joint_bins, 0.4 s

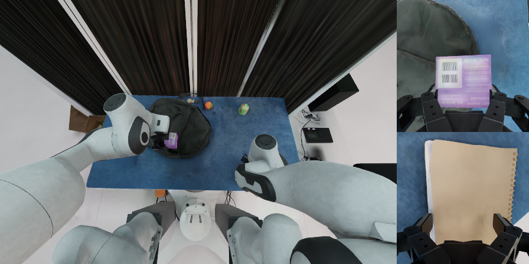R joints 85 6 -89 -165 -17 156 3, 305 -303 39, -15 -21 -97, -56 -79 26, 85. L joints -16 -14 8 -153 -20 139 53, 400 151 180, -1 -26 -97, -100 3 0, 58. Camera 187 1 848, 36 0 -93, 4 -100 1

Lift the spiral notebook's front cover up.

112 129 143 128 129 130 126 255 128 128 128 128 128 128 128 55
